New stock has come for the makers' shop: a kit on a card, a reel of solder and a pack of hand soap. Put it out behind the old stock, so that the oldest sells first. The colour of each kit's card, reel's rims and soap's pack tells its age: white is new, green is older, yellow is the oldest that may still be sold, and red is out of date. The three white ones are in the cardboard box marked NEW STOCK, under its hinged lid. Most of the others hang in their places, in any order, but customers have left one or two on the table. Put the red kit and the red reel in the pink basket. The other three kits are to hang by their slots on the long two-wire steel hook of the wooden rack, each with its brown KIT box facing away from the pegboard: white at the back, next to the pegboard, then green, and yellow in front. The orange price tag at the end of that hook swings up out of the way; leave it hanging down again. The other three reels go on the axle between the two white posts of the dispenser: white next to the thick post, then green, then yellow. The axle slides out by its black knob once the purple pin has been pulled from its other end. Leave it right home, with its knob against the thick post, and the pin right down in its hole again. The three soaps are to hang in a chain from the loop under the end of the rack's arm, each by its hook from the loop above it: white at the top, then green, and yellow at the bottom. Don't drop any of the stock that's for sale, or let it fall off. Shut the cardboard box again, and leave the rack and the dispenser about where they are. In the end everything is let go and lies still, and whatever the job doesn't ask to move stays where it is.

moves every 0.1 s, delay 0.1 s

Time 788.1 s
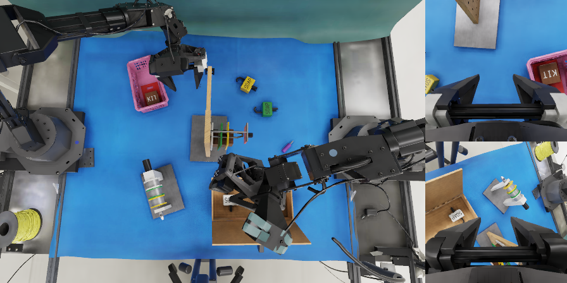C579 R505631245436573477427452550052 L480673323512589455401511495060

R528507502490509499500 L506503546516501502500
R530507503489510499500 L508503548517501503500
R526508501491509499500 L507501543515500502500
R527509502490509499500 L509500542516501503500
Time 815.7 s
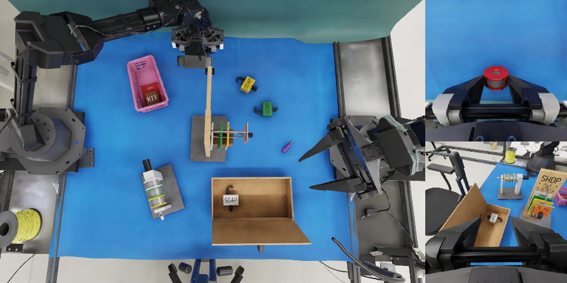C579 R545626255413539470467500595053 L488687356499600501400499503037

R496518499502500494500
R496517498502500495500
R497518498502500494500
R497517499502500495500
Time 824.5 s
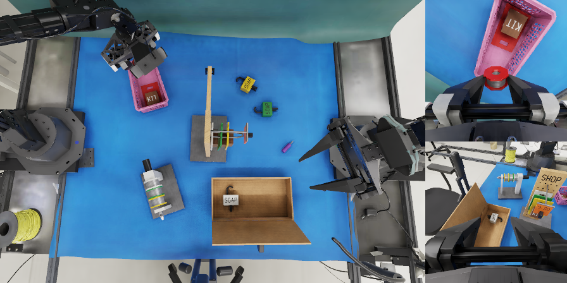C579 R546626255413539470468501595053 L446669338499600498424498435037

R496517499502500495500
R496517499503500495500
R496517499503500495500
R497518499503500494500 L498500499503499496490
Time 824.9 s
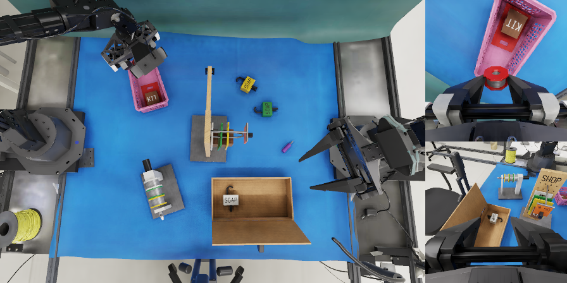C579 R545626255413538470468500595053 L446669338499600498424498435037

R496517498502500495500 L495501499505499492490
R496517498502500495500 L495503499504499493490
R496517498502500495500 L496505499502499496490
R497517498502500494500 L498508498
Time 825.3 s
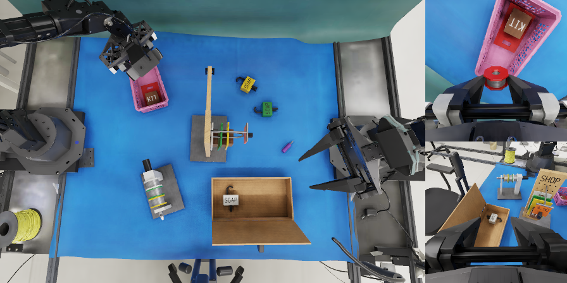C579 R545626255412538471468500595053 L446670339506600502425506434037

R497517498502500494500 L499509498
R497518498502500494500 L498507498
R497517497502499495500 L498508498
R496516497502499495500 L498509498
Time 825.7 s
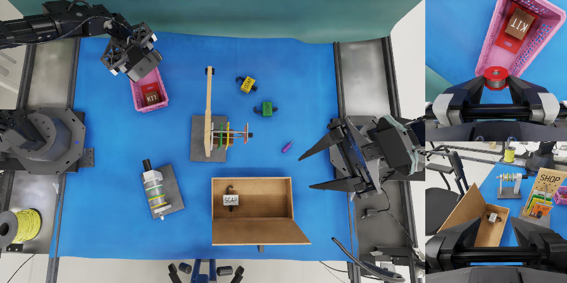C579 R545626255413539471468500595053 L446671339508600503425508434037

R497517497502499495500 L498511498
R496517498502500495500 L498512497
R496517499502500495500 L498510497
R496517498502500495500 L498510497
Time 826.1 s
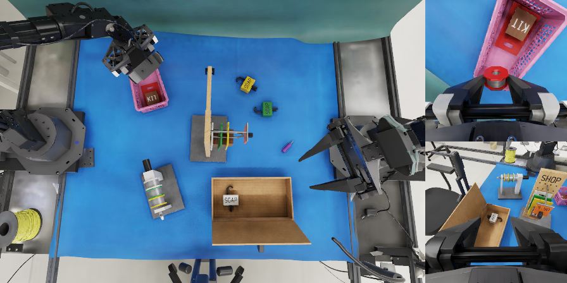C579 R545626255413539470468500595053 L446674339508600503426508434037

R496517498502500495500 L498510497
R497517498502500494500 L498511497
R497517498502500494500 L498511497
R497517498502500495500 L498509497
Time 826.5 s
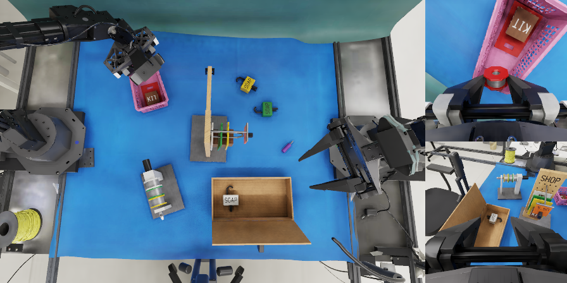C579 R545626255413539471468500595053 L446677339508600503426508434037

R496517498502500495500 L498506497
R497517497502499495500 L498504497
R497517497502499495500 L498504497
R497517497502499495500 L498504496
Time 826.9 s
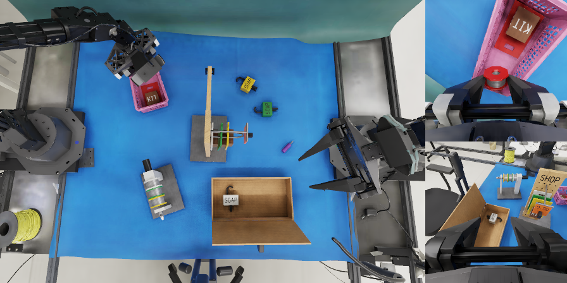C579 R545626255413539471468501595053 L446677339507600503426508434037

R497517498502499495500 L498503496
R497517498502500495500 L498503496
R496517499502500494500 L498503497
R496518498503500495500 L498503496
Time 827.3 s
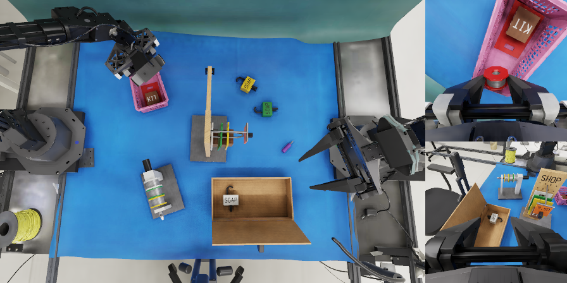C579 R545626255413538470468501595053 L446677339508600503426508434037

R497517498502500495500 L498503496
R496517498502500495500 L498503496
R497517497502499495500 L498503496
R497517498503499495500 L498503496
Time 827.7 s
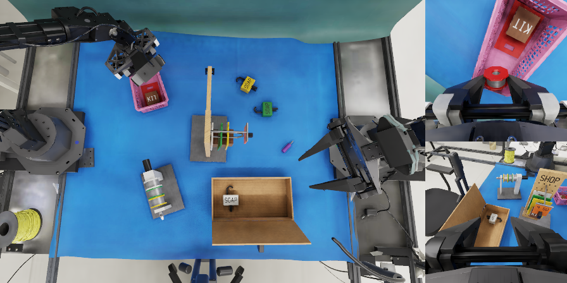C579 R545626255412538471468501595053 L446678339507600503426507434037

R497518498503499494500 L499503497
R497517498502500495500 L499502499
R497517498502500495500
R497517498502500495500
